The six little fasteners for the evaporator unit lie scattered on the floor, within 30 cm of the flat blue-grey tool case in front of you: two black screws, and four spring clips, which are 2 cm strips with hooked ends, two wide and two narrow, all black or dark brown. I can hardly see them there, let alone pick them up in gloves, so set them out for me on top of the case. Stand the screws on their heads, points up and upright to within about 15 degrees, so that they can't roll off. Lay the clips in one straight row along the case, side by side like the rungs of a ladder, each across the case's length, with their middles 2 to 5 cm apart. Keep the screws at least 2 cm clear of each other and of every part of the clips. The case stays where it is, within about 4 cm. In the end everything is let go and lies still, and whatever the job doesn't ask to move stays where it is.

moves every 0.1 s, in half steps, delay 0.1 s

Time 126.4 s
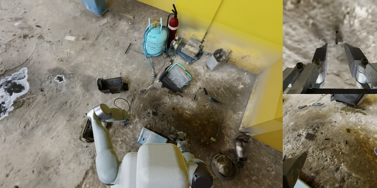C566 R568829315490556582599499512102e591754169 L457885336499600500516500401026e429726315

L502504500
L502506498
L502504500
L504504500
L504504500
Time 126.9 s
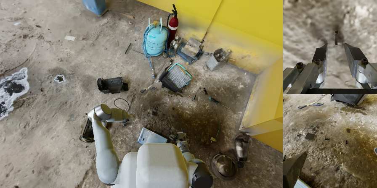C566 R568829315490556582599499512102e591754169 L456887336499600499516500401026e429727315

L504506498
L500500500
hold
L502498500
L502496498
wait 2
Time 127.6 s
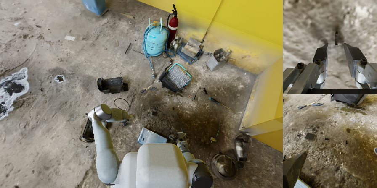C566 R568829315490556582599499512102e591754169 L456886336499600499516499401024e429727315

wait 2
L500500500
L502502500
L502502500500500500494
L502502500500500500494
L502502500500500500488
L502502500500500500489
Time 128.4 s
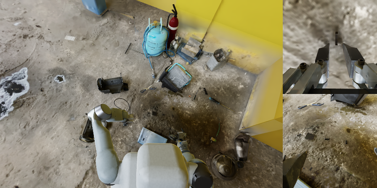C566 R568829315490556582599499512102e591754169 L457886336500600499516499401018e429727315

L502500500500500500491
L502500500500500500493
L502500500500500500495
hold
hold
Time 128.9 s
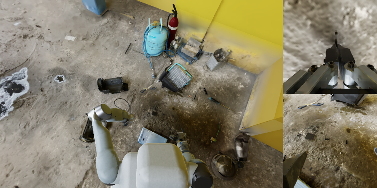C566 R568829315490556582599499512102e591754169 L457887336499600499516499401002e429727315

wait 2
L500490500
L500480500
L512464491500484500500
L523456479500468500500
L546460462500470498500
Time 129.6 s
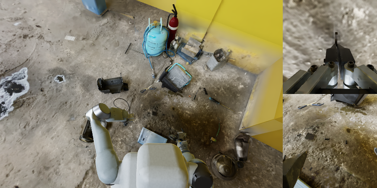C566 R568829315490556582599499512102e591754169 L457882335498600500524500403002e427724315

L558470453500478498500
L562474449498480496500
L542482462498486496500e510488508
L542486462500486498500e521490511
L544486460500482502500
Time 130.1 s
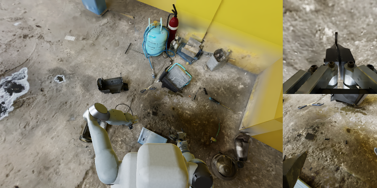C566 R568829315490556582599499512102e591754169 L469875326500600500544500410002e424722314

L556486445498480500500
L544490462500486498500
L544492460498486498500e525498511
L550492456500480498500e533500515
L556490451500482498500
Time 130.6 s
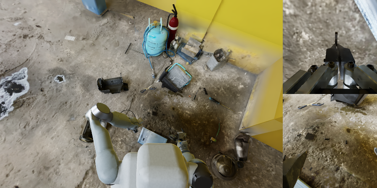C566 R568829315490556582599499512102e591754169 L481873316499600500559500419002e427724315

L536494460498488500500
L544494462500486498500
L552496458500480498500
L562496445498480498500e524532499
L546496462500486498500e520524499
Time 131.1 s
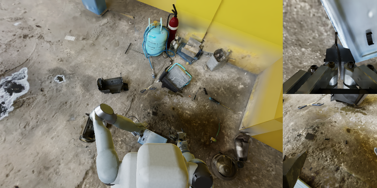C566 R568829315490556582599499512102e591754169 L492871305499600500571500430002e432729316

L544500462500486498500
L544504460500480500500
L548504456498484498500
L539502466500488498500e503540484
L527500479500490498500e495534484
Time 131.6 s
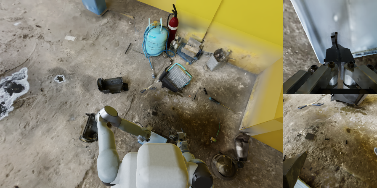C566 R568829315490556582599499512102e591754169 L502872297499600499580500440002e437736315

L523506479498484498500
L515510487500478500500
L514510489500480500500
L512508491500484500500e491528482
L508510498500492500500e491526482
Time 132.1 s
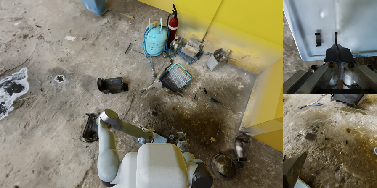C566 R568829315490556582599499512102e591754169 L507873292500600499588500452002e437743311

L502514498
L498516502
L498514502
L500508500502500500521
L500504500500500500521
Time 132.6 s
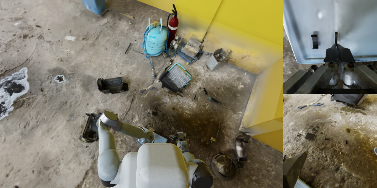C566 R568829315490556582599499512102e591754169 L508876292500600499590500456002e437747309

L498502498500500500516
hold
hold
hold
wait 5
R488500511494494498460 L500490500
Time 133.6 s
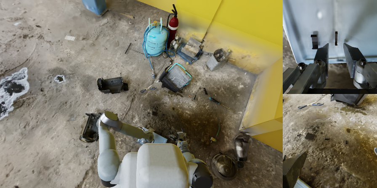C566 R568829315490556582599499512102e591754169 L508876292500600500590500456023e437747309

R475500521486486499460 L500480500
R458502540488484499460 L496464504
R452512550490488498467 L494452506
R456516542492490498479 L496458506e472486497
R458522540494490498490e517544561 L482454507e458480494
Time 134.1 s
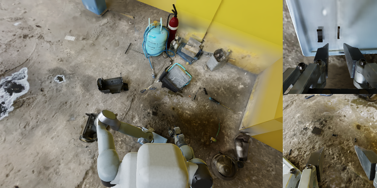C566 R560832321484565574598500522046e595763180 L506869292499600500590500455023e433743310

R454532540492490498500e515546569 L466448508
R452534544490490496500 L458440512
R463522534494492498500 L472456509
R464522536496494498500 L466464509
R460536538492492496500 L452462510
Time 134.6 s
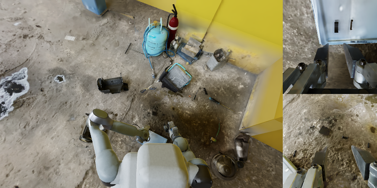C566 R550839330480571568596499529040e597774195 L498858294500600500590500456023e422736308

R450538546490490498500e549526606 L441458517
R465526534494492498500e566508593 L460470510e451474478
R471528531496490494500 L458476510e449478472
R457538534492490496500 L448474512
R458542544490488494500e546500630 L437470519
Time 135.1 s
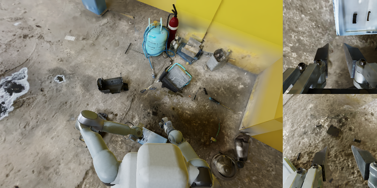C566 R541846338476575562594501535040e603778213 L487851296500600500589500455023e410729304

R473528533494492494500e532496597 L454478512
R473530533496492494500 L452486510
R461540534492490496500 L443488513
R456546542490490496500e495498604 L429488519
R473530533496492494500 L450490512
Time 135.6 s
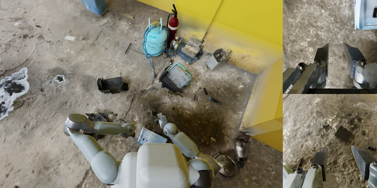C566 R530857347474581553590501543040e608779240 L471846300500600500590500455023e397719295

R475532533496492494500 L474498507
R465546534492492494500 L490504502
R460550540492490494500e470494589 L490508502e507484512
R475536529494492496500e485488569 L492508502e509482516
R483534527496494496500 L494502504
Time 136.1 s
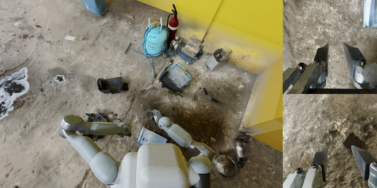C566 R522866355474585546587501549040e604778258 L465846301500600500590499456023e393716292

R481540525494494496500
R479538521494494496500e475486559
R489530521496496494500e485480559
R493524518498496494500 Le509484514
R489518515498496498500 Le511482516
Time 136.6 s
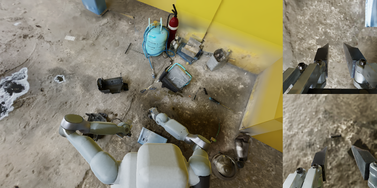C566 R517875360474588540585500553040e599775272 L465846301500600500590500456023e394714293

R492514508 L496500502
R496512508498496496500e496480538
R494512506496494496500e496472548
R499510512496492494500
R498514510494492494500 Le511484514
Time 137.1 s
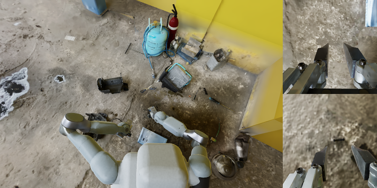C566 R515879362474590536583501556040e596772280 L465846302500600500590500456023e395713295

R496512506496494496500 Le511484516
R500506506e495484526
Re501486520
R504500504
R506500504
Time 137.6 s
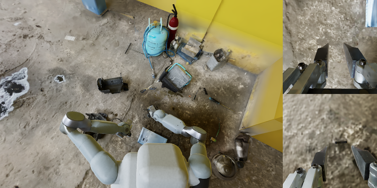C566 R514880363475591533581501559040e594769285 L465846302500600500590500455023e397711296

R504500502
hold
hold
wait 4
R498504504
R496510508500498500500
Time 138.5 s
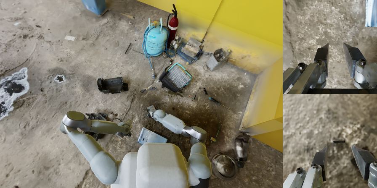C566 R515880363475591533581500559040e594769285 L465846302500600500590500456023e397711297

R494510506e489486525
R492508506e489482529
R494510510
R494508506
R494510502
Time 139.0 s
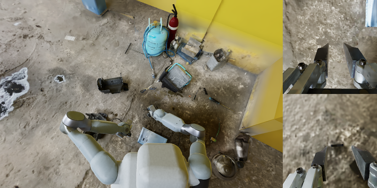C566 R514883365475591533580500559040e592767289 L465846302500600500590500456023e397711297

R494512502498498500500e487488521
R494512502e487486523
R498508504
R496508500
R494506498
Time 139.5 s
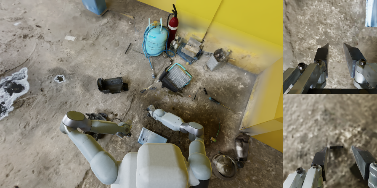C566 R514886366475591533580500560040e590765292 L465846302500600500590500456023e397711297

R494504496
R496506496e497488514
R494506496e495486516
R498504502
R498506500
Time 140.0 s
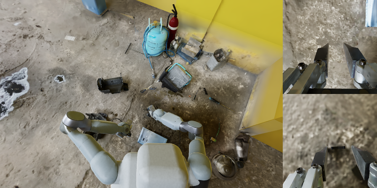C566 R514887366475591533580501560040e589764294 L465846302500600500590500456023e397711297

R498506498
R500500500
R500500500
hold
hold
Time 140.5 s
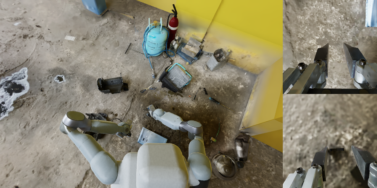C566 R514887367475591533580500560040e588763295 L465846302500600500590500456023e397711297

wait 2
R496500492
R493500488
R494502490
R498504494
R500502498500502500494
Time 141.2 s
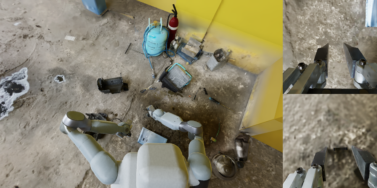C566 R513886365475591532580501560040e588764294 L465846302500600500590500456023e397711297

R502502498502502500494e500494506
R500502498500500500488e500494506
R500502496500498500488
R502502498500500500488
R500502498500500500488
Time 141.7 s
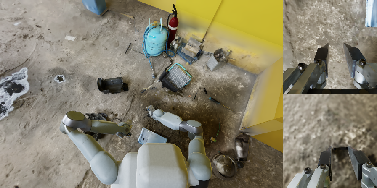C566 R513887365475591533580501560025e588763295 L465846302500600500590500456023e397711297

R502502500500500500488
R502502500500500500489
R502502500500500500494
R502500500500500500494
R502490500500500500494
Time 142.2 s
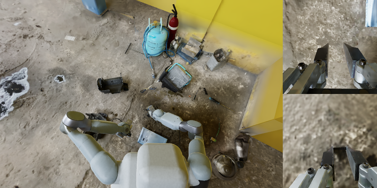C566 R513887365475591533580501560021e589763295 L465846302500600500590500456023e397711297

R502482500500500500504
R499462488500494500500
R495444478500486502500
R496448458500486502500e554462510
R499460440502488502500e552466504
